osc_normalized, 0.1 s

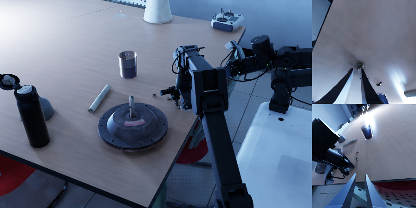R 239 -255 113, 90 20 -39, 4 -92 -39, 20. L 338 -140 13, 16 -15 -97, 70 71 1, 19. Camera -35 769 734, 37 -71 -60, -89 -46 0

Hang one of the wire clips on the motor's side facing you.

[0.000, 0.000, 0.000, 0.000, 0.000, 0.000, 0.53, -0.005, 0.006, -0.011, 0.000, 0.000, 0.000, 0.59]
